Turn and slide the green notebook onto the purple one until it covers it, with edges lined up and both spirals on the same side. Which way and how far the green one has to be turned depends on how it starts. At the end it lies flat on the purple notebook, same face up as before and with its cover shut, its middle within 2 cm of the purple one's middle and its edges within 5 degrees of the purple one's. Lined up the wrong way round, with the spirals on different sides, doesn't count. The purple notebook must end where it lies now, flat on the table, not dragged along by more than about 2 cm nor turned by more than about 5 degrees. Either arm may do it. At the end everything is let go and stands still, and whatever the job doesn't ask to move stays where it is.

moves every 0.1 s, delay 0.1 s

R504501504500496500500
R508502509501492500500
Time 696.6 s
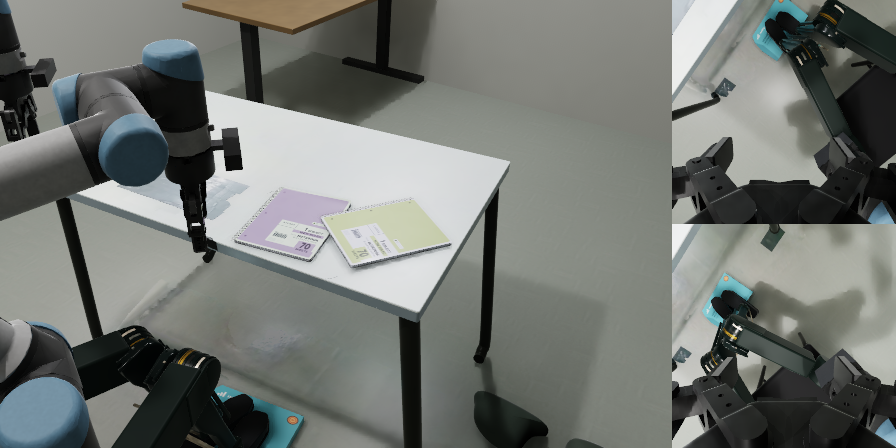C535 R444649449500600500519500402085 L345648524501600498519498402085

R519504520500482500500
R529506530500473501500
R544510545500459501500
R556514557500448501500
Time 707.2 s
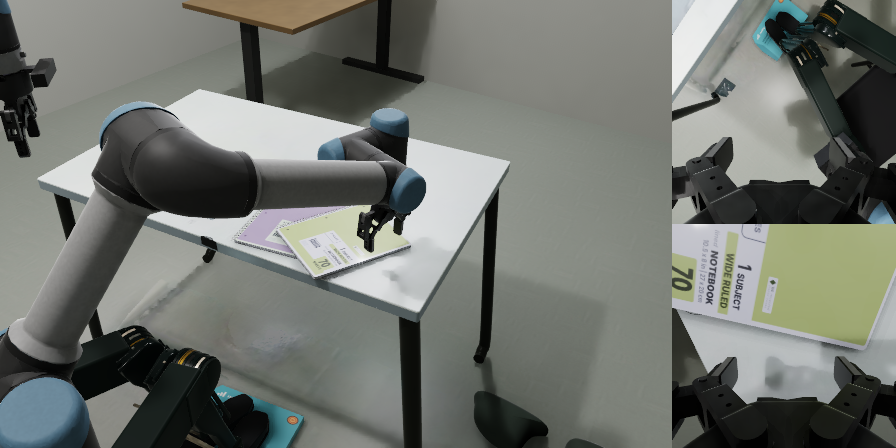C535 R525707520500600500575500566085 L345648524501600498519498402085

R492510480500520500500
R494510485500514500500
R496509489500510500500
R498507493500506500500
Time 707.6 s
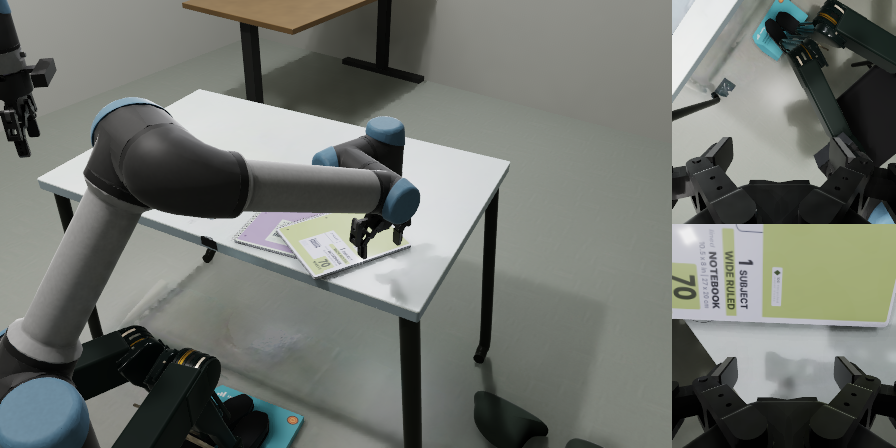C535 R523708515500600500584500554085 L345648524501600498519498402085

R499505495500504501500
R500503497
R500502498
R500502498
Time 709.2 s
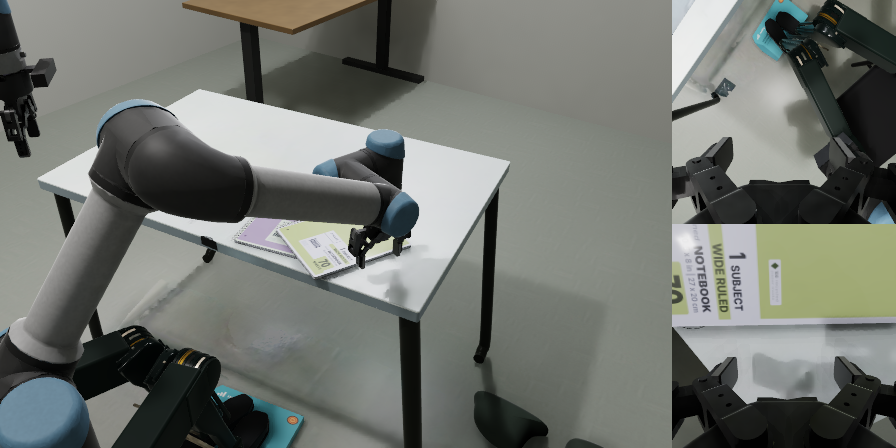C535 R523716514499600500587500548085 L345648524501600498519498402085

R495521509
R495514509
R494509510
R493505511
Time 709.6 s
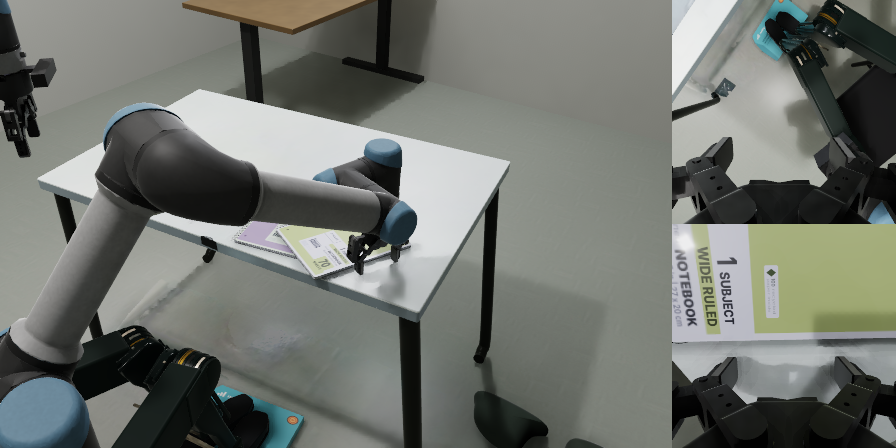C535 R522721516499600500587500548085 L345648524501600498519498402085

R492503513
R493501517500496499500
R493501520500493499500
R492500526500488499500
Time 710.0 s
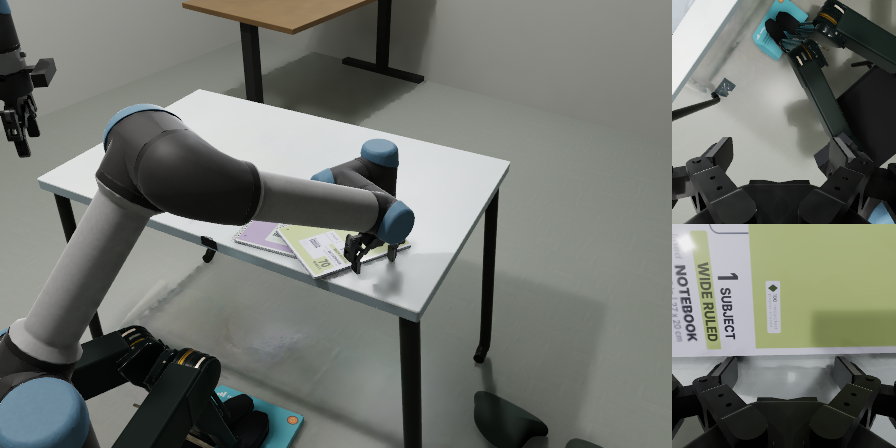C535 R520722519499600500587501549085 L345648524501600498519498402085

R490500532500485499500
R487500539500480500500
R483500546500477500500
R479499550500474500500
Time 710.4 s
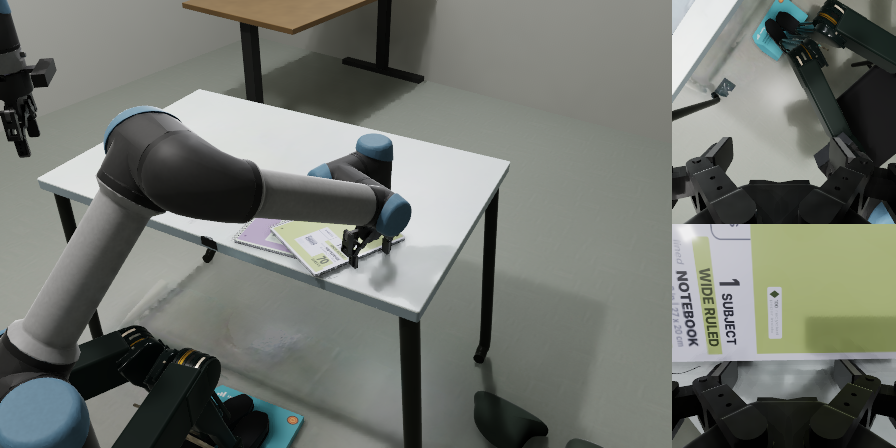C535 R518722526500600500581500558085 L345648524501600498519498402085

R476498553500472500500
R473498551500472500500
R472497549500472500500
R473498544500475500500
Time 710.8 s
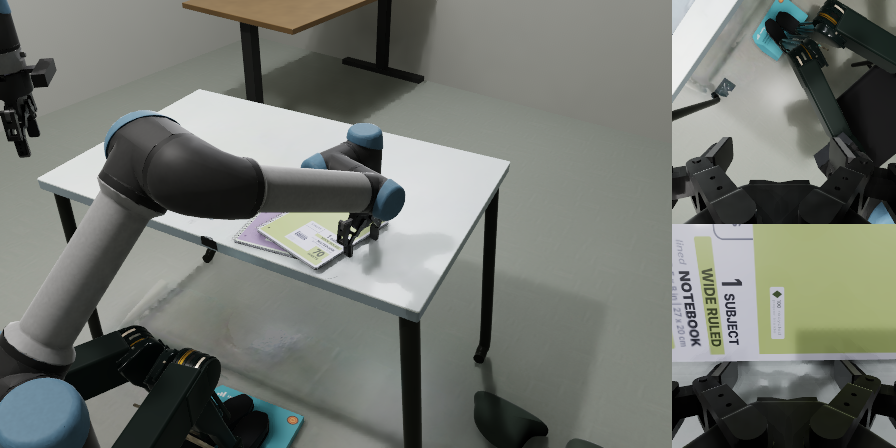C535 R513722537500600500567500575085 L345648524501600498519498402085

R474499540500477500500
R476499535500480500500
R478500531500482500500
R481500526500485500500
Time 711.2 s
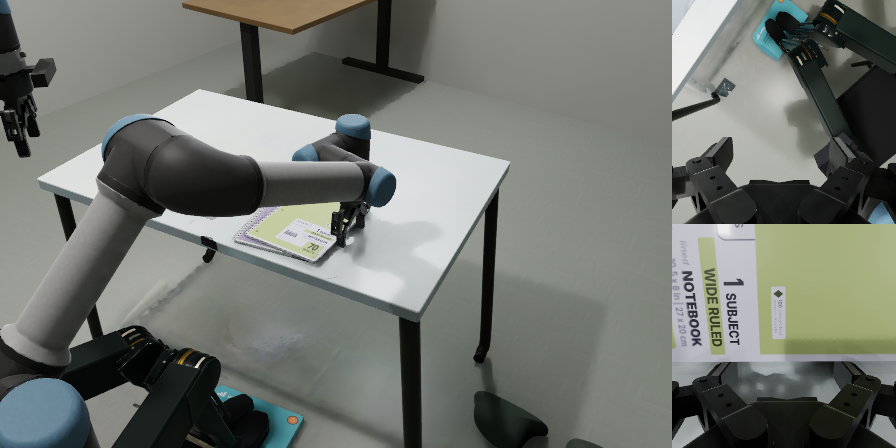C535 R508721547499600500551501586085 L345648524501600498519498402085

R483500522500487500500
R486500517500490499500
R489500513500492499500
R493500509500495499500
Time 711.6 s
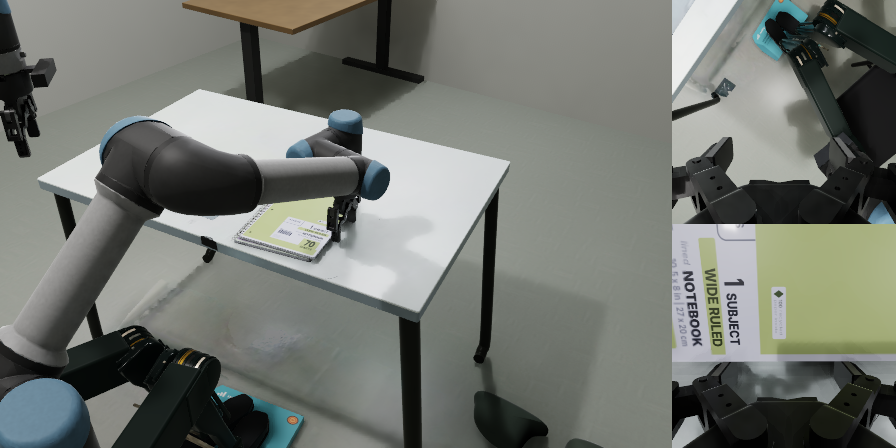C535 R504721552499600500542501591085 L345648524501600498519498402085

R495500506500496500500
R497500504
R498500503
R498500502
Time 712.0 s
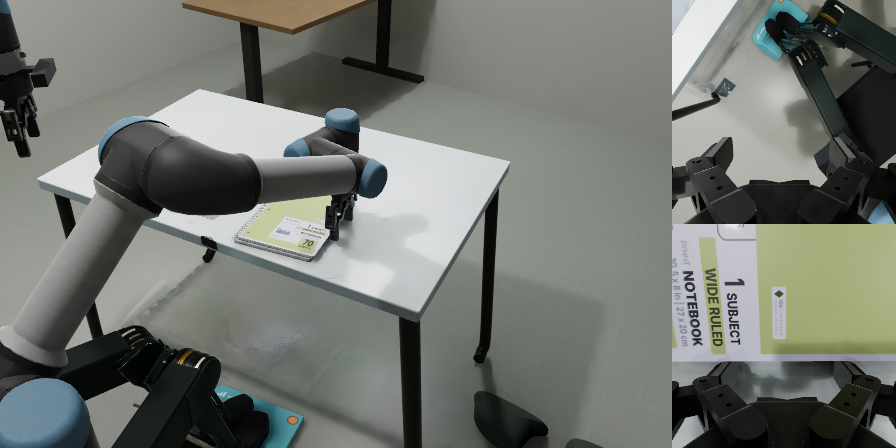C535 R503721553500600500539501592085 L345648524501600498519498402085

R498500502
R499500502
hold
hold
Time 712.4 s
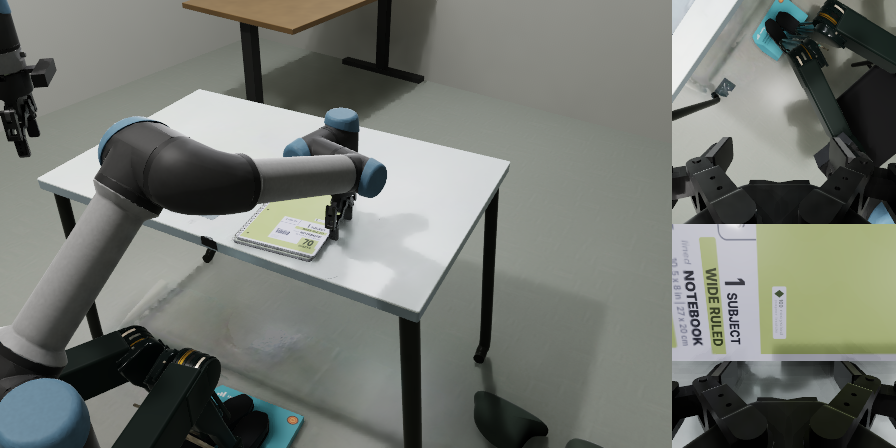C535 R502721554500600500538501593085 L345648524501600498519498402085

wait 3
R504500498
R509500496
R514490491
R519480487
R517465481
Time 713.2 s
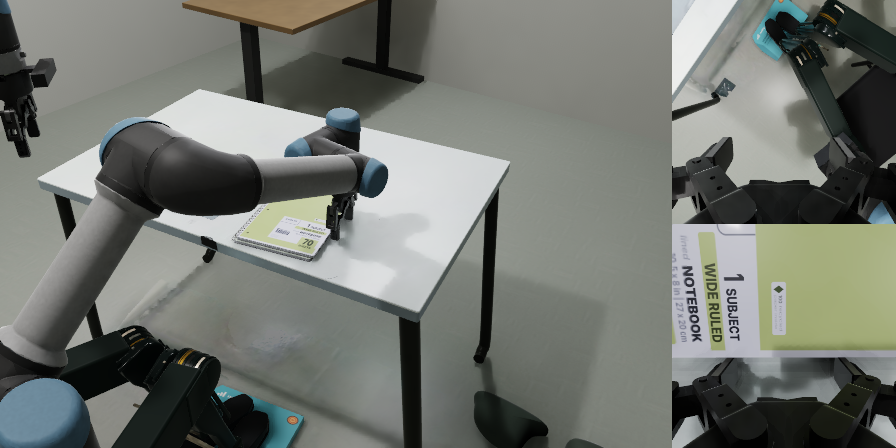C535 R503721553499600499538501593085 L345648524501600498519498402085

R513452477
R509446474
R504445472
R502450472
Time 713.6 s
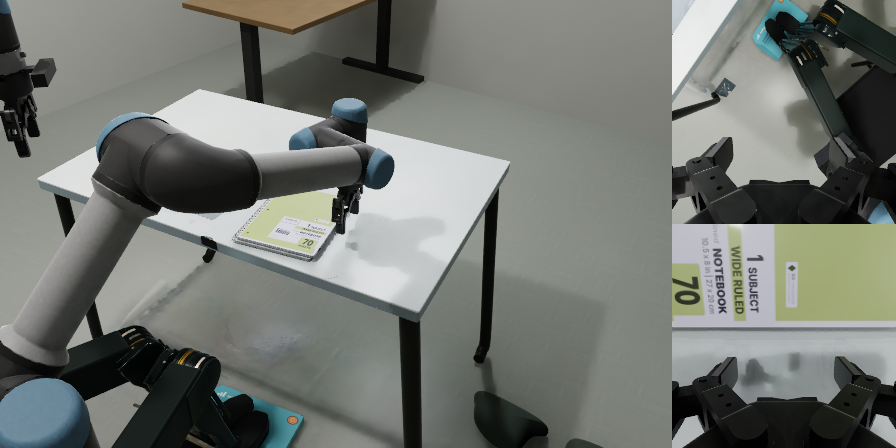C535 R506712549499600499538501593085 L345648524501600498519498402085

R500455473
R499463476
R499468478
R500476483
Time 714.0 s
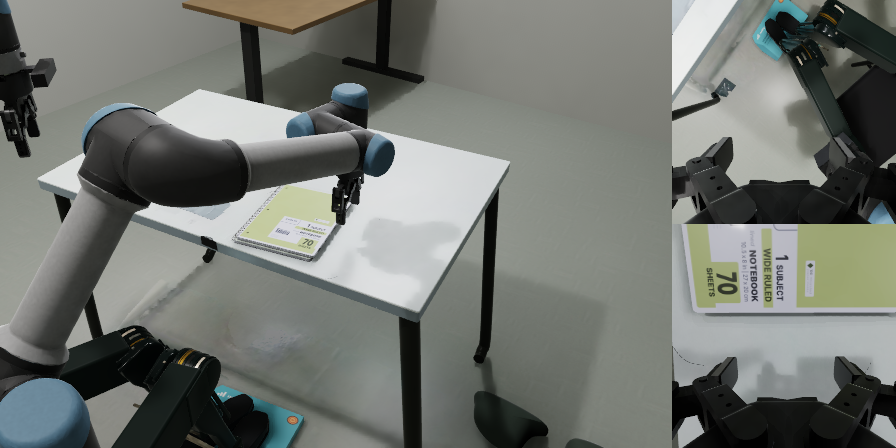C535 R506703543499600499538501593085 L345648524501600498519498402085

R500481486
R501487490
R501491493
R501493495
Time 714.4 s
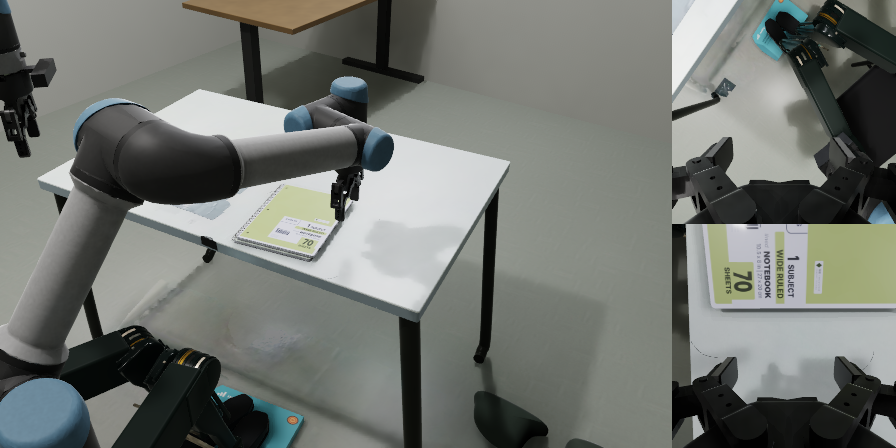C535 R506698540499600499538501593085 L345648524501600498519498402085

R501495496
R501496497
R501498498
hold
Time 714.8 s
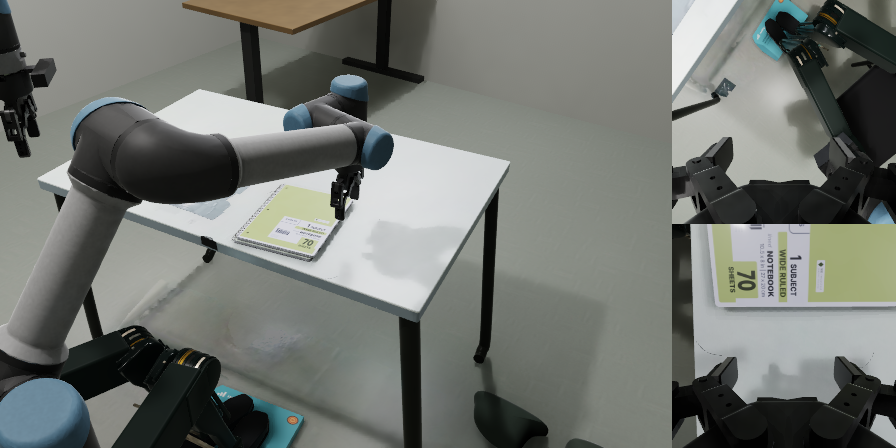C535 R506697539499600500538501593085 L345648524501600498519498402085

hold
hold
hold
hold
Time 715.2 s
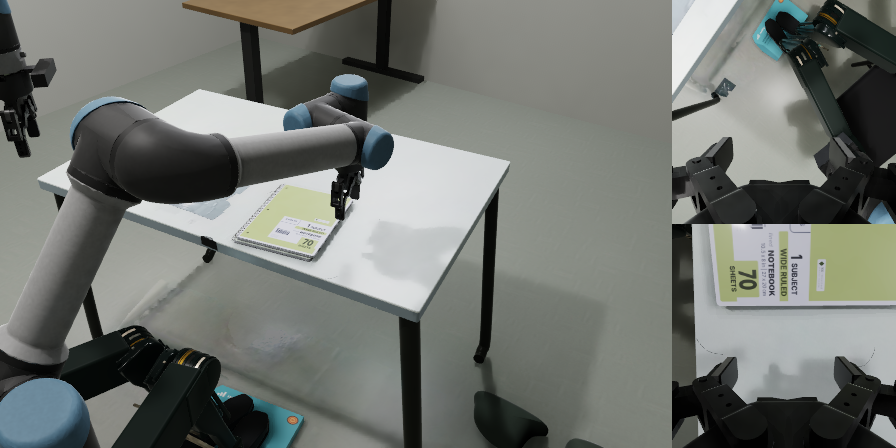C535 R506696539499600500538501593085 L345648524501600498519498402085

hold
hold
hold
hold
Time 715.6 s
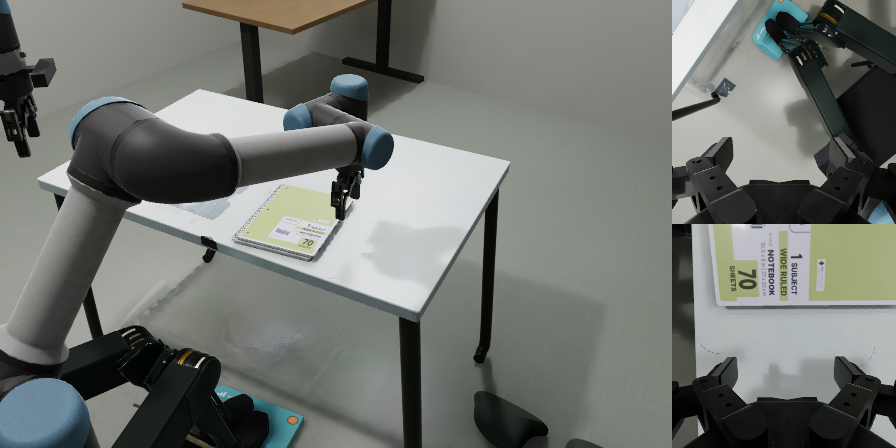C535 R506696539500600500538500593085 L345648524501600498519498402085

hold
hold
hold
hold
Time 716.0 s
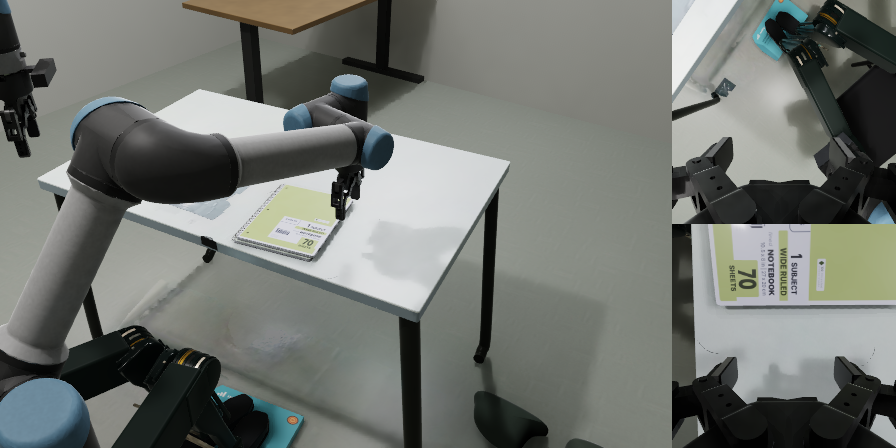C535 R506696539500600500538501593085 L345648524501600498519498402085

done
